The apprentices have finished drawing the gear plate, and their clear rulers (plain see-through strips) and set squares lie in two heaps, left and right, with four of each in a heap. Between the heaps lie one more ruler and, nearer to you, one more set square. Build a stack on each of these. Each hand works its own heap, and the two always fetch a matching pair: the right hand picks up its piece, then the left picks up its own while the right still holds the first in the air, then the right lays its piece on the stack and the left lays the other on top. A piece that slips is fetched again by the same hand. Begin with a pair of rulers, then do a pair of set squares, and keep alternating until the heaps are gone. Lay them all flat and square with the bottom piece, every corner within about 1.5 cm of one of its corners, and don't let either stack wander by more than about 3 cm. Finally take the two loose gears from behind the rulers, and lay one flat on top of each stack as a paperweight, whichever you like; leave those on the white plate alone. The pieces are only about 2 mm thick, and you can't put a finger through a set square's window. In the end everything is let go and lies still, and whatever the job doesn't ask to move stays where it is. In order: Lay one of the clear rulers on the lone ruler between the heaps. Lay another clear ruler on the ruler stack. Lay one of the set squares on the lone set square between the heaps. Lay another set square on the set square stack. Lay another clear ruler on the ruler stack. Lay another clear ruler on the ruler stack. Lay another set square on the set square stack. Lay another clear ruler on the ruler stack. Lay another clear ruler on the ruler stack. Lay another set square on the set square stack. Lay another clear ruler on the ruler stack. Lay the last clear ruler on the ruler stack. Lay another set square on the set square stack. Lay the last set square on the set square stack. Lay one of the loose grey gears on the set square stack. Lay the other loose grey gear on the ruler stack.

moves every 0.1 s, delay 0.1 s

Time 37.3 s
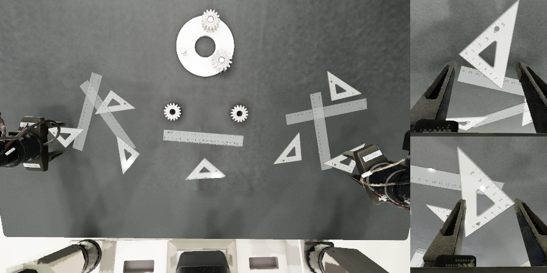C599 R585623212502600499554499416053 L412636227500600501507499600066

R441501493500448501490 L500511498
R435501492500443501490 L500506498
R432502491499441500490 L500504499499499500474
R431503491499440499490 L500504499499499500474
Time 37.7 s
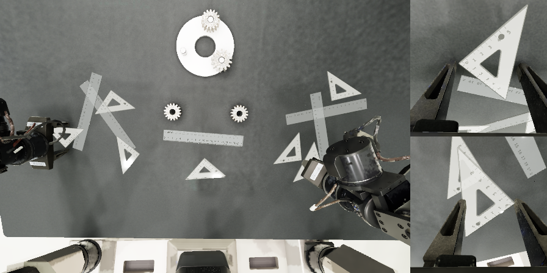C599 R562622210501600503598500478053 L412638227500600500507500600055

R430504491499440499490 L501504500500500500485
R430505491500440499490 L500504500500500500487
R430505491500441498490 L500500500500500500487
R431505490500442498490 L500495500500500500487
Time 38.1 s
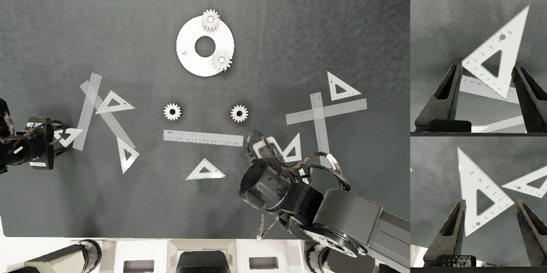C599 R536621209499600504579498561053 L412638227500600500507500600053

R433508490500444499490 L500483500
R437509491500447499490 L501473501
R448511492500458499490 L500466504
R457513492500467500490 L500465504
